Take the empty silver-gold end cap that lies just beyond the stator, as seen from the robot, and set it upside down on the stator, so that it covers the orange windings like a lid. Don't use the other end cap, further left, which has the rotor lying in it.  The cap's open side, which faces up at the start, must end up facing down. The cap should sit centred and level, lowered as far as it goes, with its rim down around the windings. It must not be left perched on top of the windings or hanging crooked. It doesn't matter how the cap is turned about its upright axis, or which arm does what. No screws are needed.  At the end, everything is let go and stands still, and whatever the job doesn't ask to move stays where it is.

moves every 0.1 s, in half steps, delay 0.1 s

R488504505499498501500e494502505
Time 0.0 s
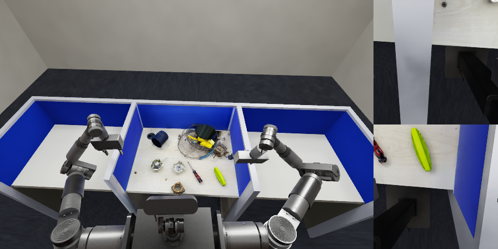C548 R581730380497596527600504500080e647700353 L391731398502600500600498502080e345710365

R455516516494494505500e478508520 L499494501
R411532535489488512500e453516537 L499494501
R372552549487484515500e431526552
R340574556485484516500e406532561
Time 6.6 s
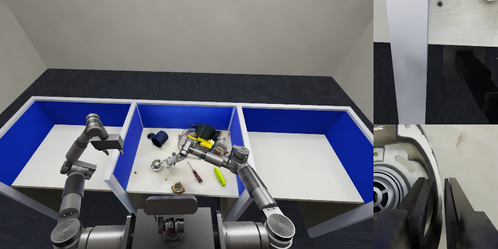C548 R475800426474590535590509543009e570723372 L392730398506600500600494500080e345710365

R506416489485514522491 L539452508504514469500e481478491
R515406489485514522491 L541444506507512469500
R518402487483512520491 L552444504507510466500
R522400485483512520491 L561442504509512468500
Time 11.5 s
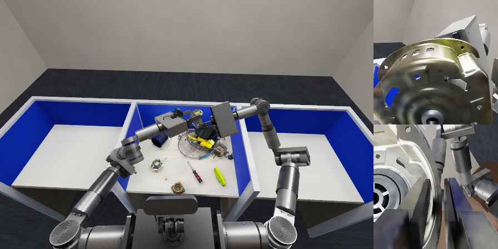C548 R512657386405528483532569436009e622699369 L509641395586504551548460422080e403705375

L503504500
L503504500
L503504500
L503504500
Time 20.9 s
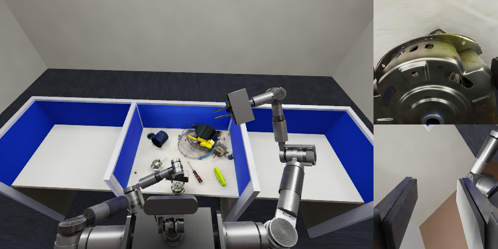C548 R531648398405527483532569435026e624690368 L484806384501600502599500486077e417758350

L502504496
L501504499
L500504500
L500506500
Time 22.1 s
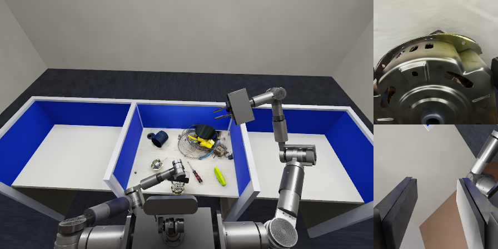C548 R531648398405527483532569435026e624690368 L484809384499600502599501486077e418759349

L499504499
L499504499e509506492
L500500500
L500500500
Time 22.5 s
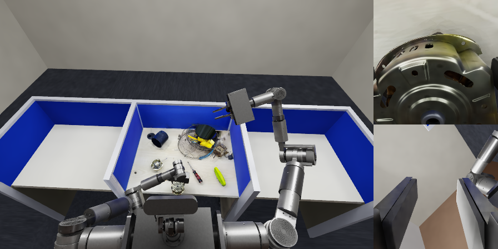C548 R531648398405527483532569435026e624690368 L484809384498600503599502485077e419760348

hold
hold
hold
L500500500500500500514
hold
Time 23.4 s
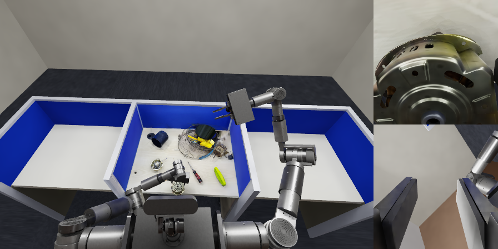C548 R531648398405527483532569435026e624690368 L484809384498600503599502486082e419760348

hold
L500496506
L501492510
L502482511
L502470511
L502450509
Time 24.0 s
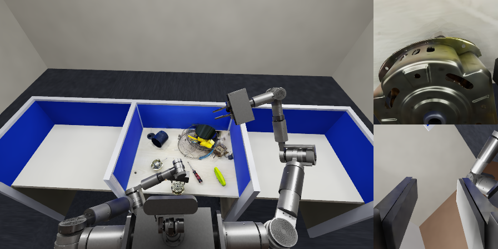C548 R531648398405527483532569435026e624690368 L484808386498600502599502486082e420759349

L503434506
L504436504
L504444502
L503468500e498478518
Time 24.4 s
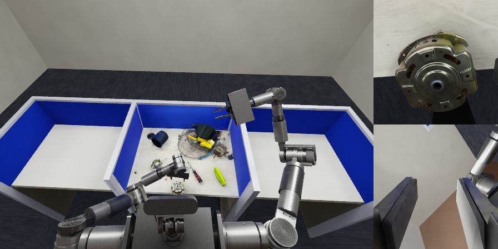C548 R531648398405527483532569435026e624690368 L484796386498600501599502486082e422754352

L501490504e495490510
L498498504
hold
hold
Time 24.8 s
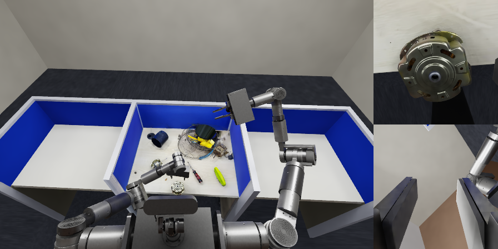C548 R531648398405527483532569435026e624690368 L484793386498600501599502486082e422752354

hold
hold
hold
hold
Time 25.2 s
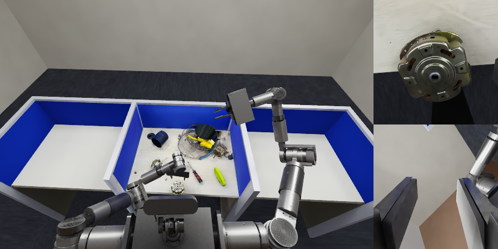C548 R531648398405527483532569435026e624690368 L484793386498600501599502486082e422752354

hold
hold
hold
hold
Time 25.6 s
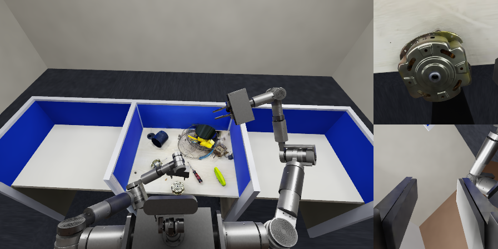C548 R531648398405527483532569435026e624690368 L484793386498600501599502486082e422752354

hold
hold
hold
hold
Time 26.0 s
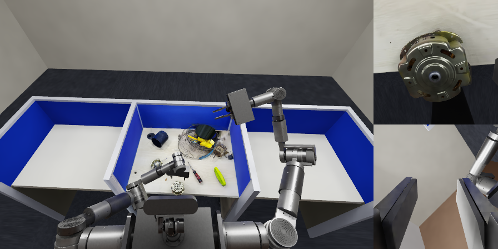C548 R531648398405527483532569435026e624690368 L484793386498600501599502486082e422752354

done
